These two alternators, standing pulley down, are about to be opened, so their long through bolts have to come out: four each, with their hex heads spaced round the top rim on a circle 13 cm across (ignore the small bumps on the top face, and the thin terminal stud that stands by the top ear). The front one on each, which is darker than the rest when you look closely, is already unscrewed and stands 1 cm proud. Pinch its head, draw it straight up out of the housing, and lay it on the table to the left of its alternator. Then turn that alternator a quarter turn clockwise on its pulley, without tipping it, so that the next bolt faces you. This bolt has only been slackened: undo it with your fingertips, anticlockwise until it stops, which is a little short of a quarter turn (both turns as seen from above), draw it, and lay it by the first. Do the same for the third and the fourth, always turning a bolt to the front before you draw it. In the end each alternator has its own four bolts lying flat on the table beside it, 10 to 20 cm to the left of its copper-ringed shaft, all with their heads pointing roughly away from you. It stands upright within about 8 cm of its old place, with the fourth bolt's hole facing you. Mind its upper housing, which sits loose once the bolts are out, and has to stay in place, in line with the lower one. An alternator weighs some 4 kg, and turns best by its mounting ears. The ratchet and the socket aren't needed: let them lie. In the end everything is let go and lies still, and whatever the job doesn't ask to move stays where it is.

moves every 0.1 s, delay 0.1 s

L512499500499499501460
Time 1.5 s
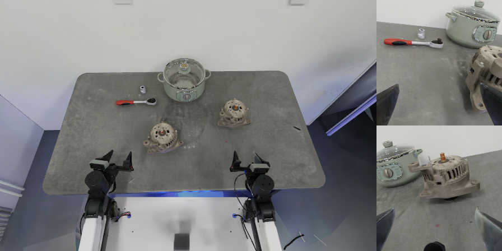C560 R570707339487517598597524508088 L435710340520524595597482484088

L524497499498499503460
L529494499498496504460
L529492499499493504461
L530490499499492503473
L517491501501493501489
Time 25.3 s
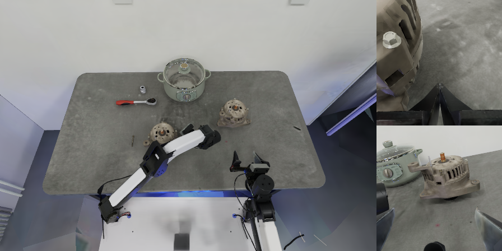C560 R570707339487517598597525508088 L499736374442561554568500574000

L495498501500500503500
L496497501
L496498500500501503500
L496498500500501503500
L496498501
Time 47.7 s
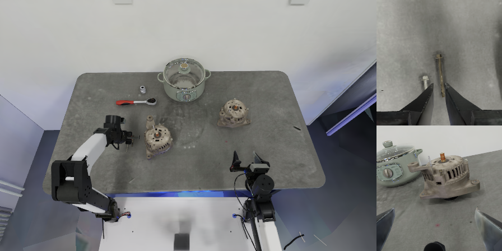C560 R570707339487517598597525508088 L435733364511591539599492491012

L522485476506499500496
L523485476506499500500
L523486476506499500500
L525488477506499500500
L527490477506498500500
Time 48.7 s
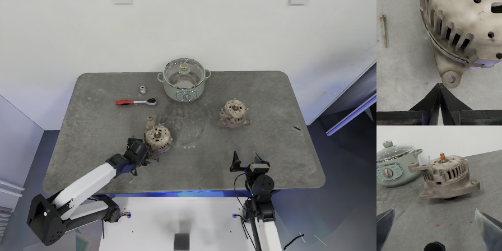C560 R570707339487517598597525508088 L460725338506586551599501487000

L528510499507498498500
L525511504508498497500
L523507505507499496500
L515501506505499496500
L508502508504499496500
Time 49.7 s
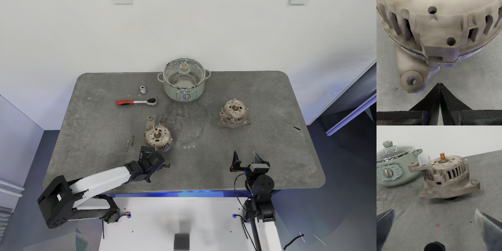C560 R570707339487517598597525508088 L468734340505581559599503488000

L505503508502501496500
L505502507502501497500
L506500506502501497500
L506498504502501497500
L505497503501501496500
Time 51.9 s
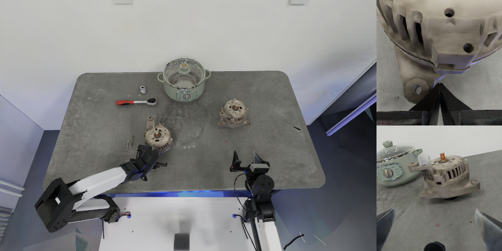C560 R570707339487517598597525508088 L465735343514579560598497481000

L474495522513504498500
L477494525515507497500
L479492531517508496500
L482489534519508495500
L487486537520509494500
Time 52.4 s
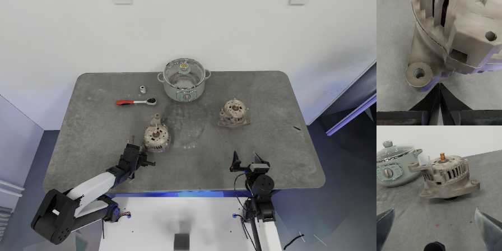C560 R570707339487517598597525508088 L454739350524570567596496471000

L491483539521510494500
L495481542522511494500
L498478543523511493500
L503477542523511493500
L506475542524511494500
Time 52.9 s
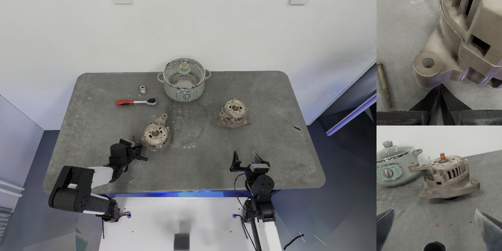C560 R570707339487517598597525508088 L449741363538556573590494458000

L508474537523510494500
L509474532521510495500
L507474517517508496500
L505474505515507497500
L500472490512506498500
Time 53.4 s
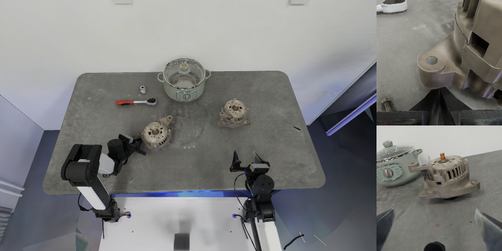C560 R570707339487517598597525508088 L449741371546544577587496450000

L496471480510505498500
L494463470507505500514
L494460462503504501505
L507462460500503501512
L520466462499502501509
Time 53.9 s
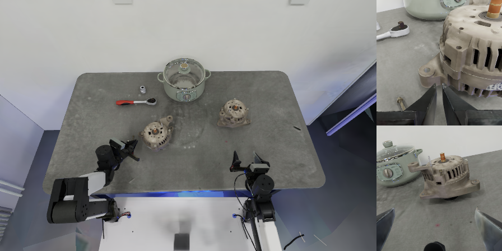C560 R570707339487517598597525508088 L447723357549537579585502447007

L532468469500501500508
L538471475
L530480487
L517489496499498498500
L510493501500498497500
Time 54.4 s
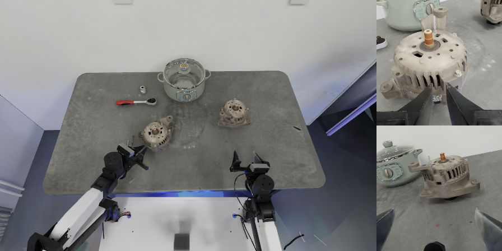C560 R570707339487517598597525508088 L461714347549540578584503446014

L509491501501500497500
L510489501502501497500
L510489501502501497500
L510491501502501497500
L509491501502501497500
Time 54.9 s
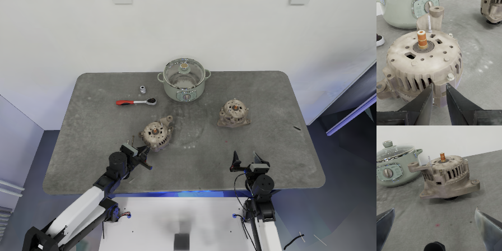C560 R570707339487517598597525508088 L464713346549541577584502446014

L506490502502501497500
L504489503503501496500
L503491502503501497500
L504492501503501497500
L504492501502501497500
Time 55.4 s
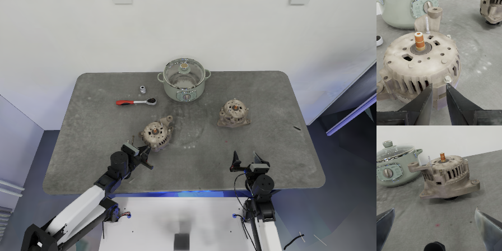C560 R570707339487517598597525508088 L465713347549541577584502446014

L503492502502501497500
L503492502503501497500
L503492501503501497500
L503491501503501497500
L503491501503501497500
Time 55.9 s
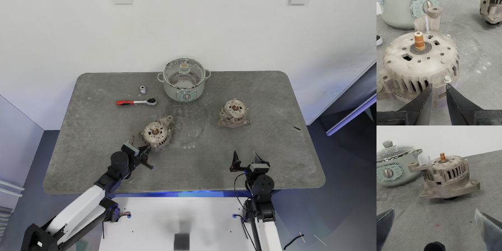C560 R570707339487517598597525508088 L465713347549541577584501446014

L503492501502501497500
L503492501502501497500
L503492501502501497500
L503491501503501497500
L504491502503501497500
L503492502503501498500
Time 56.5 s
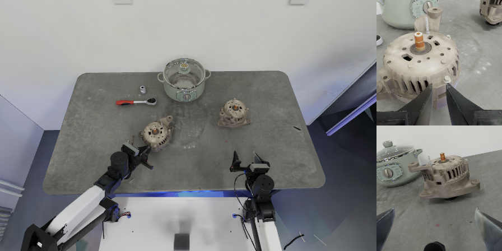C560 R570707339487517598597525508088 L465712347549540577584501446014

L506496502502499498500
L509498503502498498500
L510500505502494498500
L509501506502491498500
L507500506502491498500
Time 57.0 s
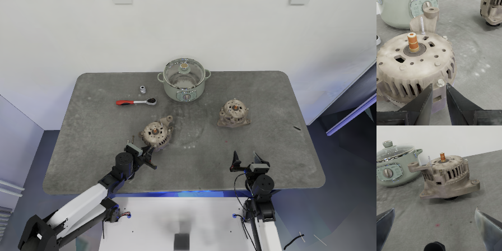C560 R570707339487517598597525508088 L469714347545541579587501450014

L505500506503493497500
L504500506503494497500
L504500506502494497500
L503497504502496497500
L502499503501498498500
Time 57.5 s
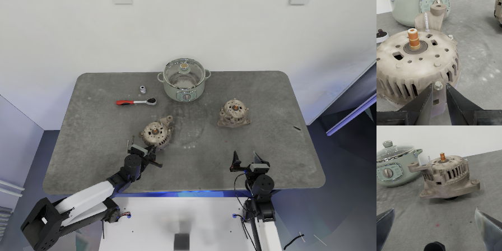C560 R570707339487517598597525508088 L470716349537539584591501459014

L503501503
L502501503
hold
hold
hold
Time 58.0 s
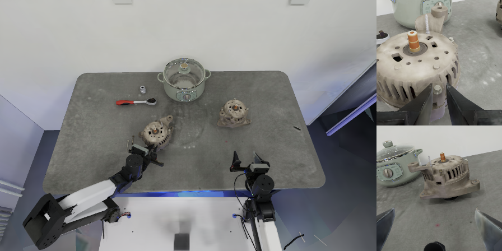C560 R570707339487517598597525508088 L471716350537538584591501459014

L499500501
L498500502
L498500502500500500485
L499500501500500500485
L500500500500501500492
